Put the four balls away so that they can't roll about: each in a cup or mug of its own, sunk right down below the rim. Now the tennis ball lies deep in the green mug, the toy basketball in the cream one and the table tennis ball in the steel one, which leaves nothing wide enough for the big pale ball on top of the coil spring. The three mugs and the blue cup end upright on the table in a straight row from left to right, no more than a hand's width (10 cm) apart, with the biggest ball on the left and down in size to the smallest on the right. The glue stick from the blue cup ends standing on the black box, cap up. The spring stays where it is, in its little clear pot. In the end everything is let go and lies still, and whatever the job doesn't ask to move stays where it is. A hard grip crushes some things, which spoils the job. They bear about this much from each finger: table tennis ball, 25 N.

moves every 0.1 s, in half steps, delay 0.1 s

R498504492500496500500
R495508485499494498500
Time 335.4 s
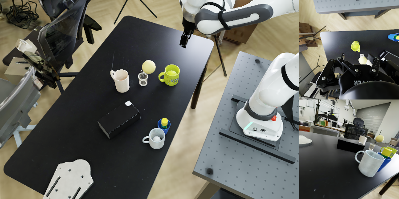C557 R546703470501599517456515411087e640604391

R484524457497480497500
R475540430496466495500
R461562393494448494500
R450576367492436494500
R447588349489428493483
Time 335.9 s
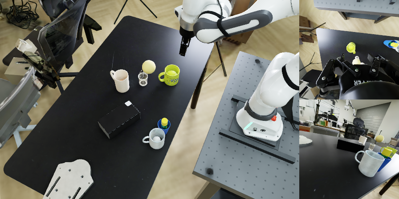C557 R541710456502599514477514404087e639604393

R445592343487424494483
R444594342487422494485
R443594344488420495500
R441594345488420495500
R439594345489420497500
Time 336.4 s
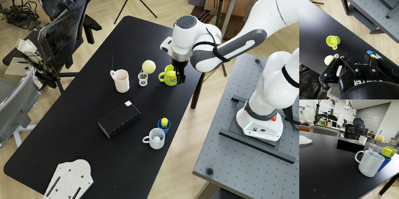C557 R532726428501600509522509403070e633603395

R439594345487422498500
R438594348487422498500
R445584369489432497500
R444572388491440499500
R452550423494458500500
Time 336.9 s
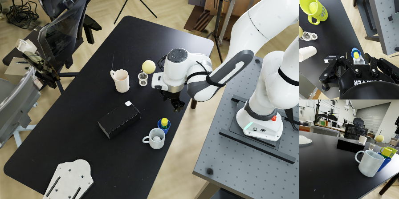C557 R524744397501600503567502426070e616604396

R461532452494472500500
R469514476494486502500
R476502491496492501500
R482496495
R484496497
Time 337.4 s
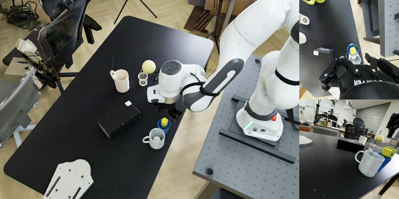C557 R520748392501600501575500434070e608605396

R486496496
R489496497
R489498497
R493500498
hold
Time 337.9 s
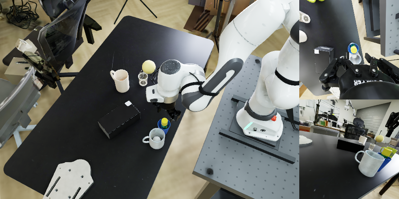C557 R519747391500600500576500435070e608605396

hold
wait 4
R500502500
R500506500
R501520502
R501532502
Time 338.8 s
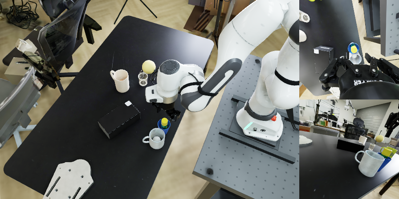C557 R519748391501600500576500435070e606606396

R501546502
R501556502
R501556504
R501554504
R502546506
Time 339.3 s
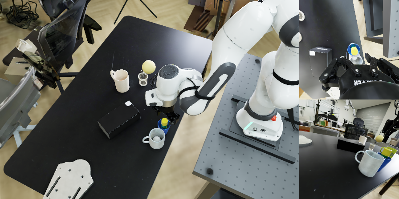C557 R519756391501600499576499435070e600608397

R500538506
R500530506
R498526507
R499518509
R497514509
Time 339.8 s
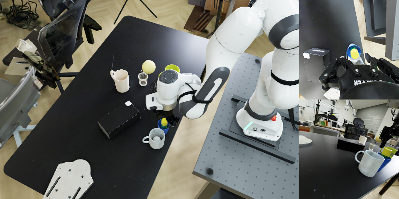C557 R519762390501600499576498435070e595610397

R497508509
R497504509
R497502509
R497500509
R498500507
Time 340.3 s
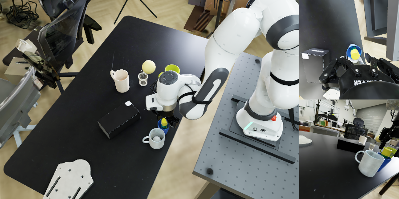C557 R519763391501600499576499435070e593611397

R499502504
hold
hold
hold
hold
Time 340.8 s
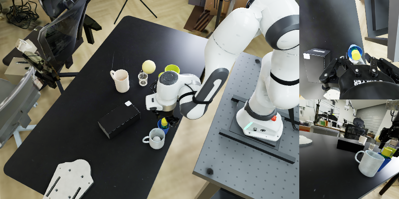C557 R519763392500600500576500435070e593611397

hold
R500498500500500500460
R500498500500500500460
R500498500500500500460
R500498500500500500460
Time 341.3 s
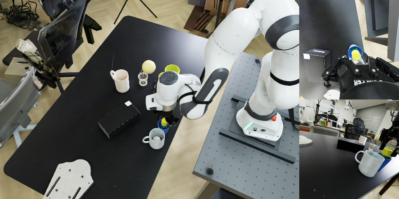C557 R519763392500600500576500435052e593611397

R500498500500500500460
R500498500500500500463
R500498500500500500469
R500498500500500500469
R500498500500500500469
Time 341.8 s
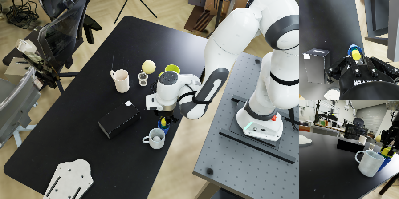C557 R519763392500600500576500435031e594610397

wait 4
R500494500
R500490500
R502470499
R502450499
R504424499
R508404498
R507390502
R504386505
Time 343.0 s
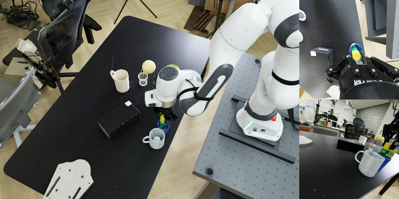C557 R517755392499600501576501435031e600608397

R485392526
R466400545
R434420562495498497490
R408438572494496496490
R378468552494496494490
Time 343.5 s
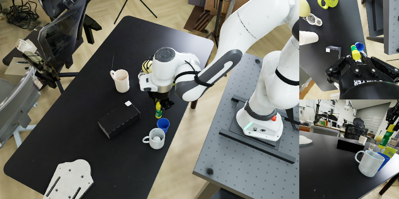C557 R510736401497600503575504433031e609605397

R356494528494494494490
R332522496493494492490
R319542473495494491490
R312544460495494491490
R309540451497494490490
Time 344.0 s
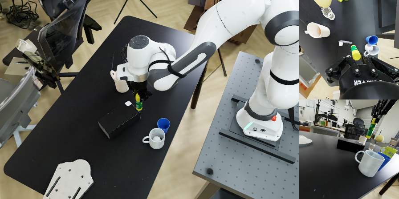C557 R482733406497600501575503434031e591613400

R325536448497496490490
R341534451498498492490
R381542459498498492490
R416552468500498494490
R450554476500498494490
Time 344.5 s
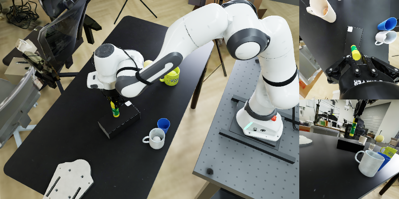C557 R458738401498600500576502435031e571626401

R475552481500498494490
R488540483498498494490
R493530484
R494520483
R494514483
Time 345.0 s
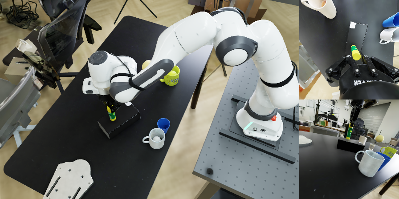C557 R454745400499600500576501435031e565632401

R494510483
R494510483
R496510482
R497510484
R500508487
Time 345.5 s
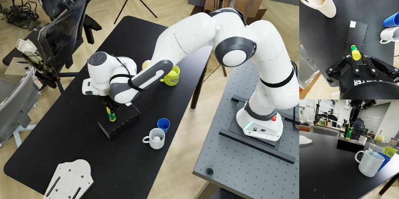C557 R453746399499600500576501435031e565633401

R499504492
hold
hold
hold
hold
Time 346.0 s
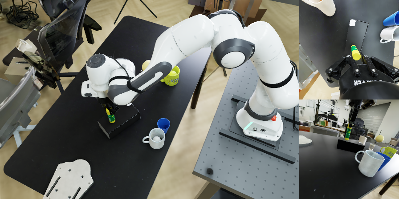C557 R453747398500600500576500435031e564634401

hold
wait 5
R502498499500502500540
R503498501500500500540
R503498501500500500540
R503498501500500500530
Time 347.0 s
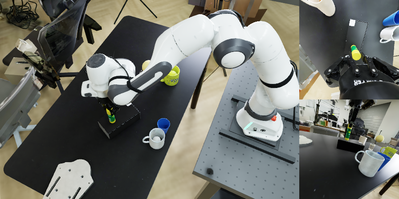C557 R453747398500600500576500435045e564634401

R503498501500500500521
R503498501500500500511
hold
hold
hold
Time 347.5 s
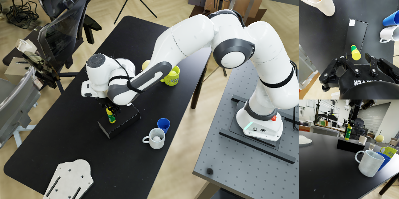C557 R453746398500600500576500435071e564634401

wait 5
R503498501
R503496501
R502486499
R502476499
R506456498501500497500
R507438496
R527436485505508490500
R544440473510516484500
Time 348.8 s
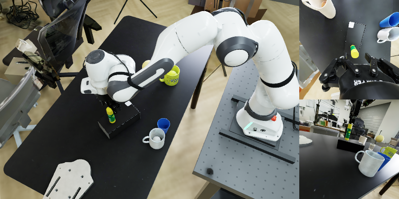C557 R455740398502600500576499435071e566632400

R579468453520528470500
R605494442529536461500
R626524436540540455517
R634542435546542453517
R631568443546536460514
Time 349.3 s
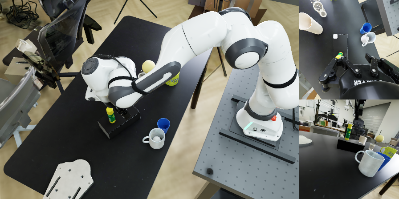C557 R474735387526596508561490421078e569629394

R622590450542532467505
R605618461533522479500
R593636470527514487500
R573630480519508494500
R553620483513504500500
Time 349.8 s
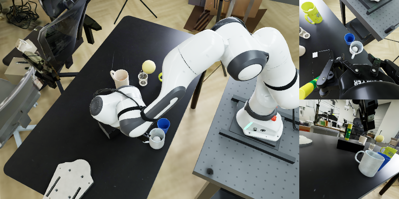C557 R498751375548585519545495411088e567632386

R529590491510500505500
R511562496506500506500
R497536499505498509500
R488522502505498509500
R485518501505498509500
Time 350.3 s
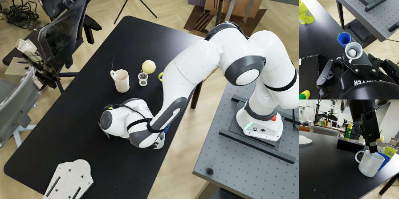C557 R506763373551583521543496410088e565634384

R486516502505498509500
R486516502505498509500
R486516502504496507500
R490514501504498505500
R493510498
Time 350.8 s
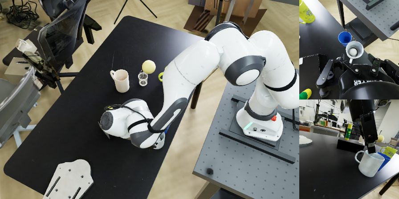C557 R505764373549584523544499410088e565635384

R495508497
R496506499
R498504501
hold
hold
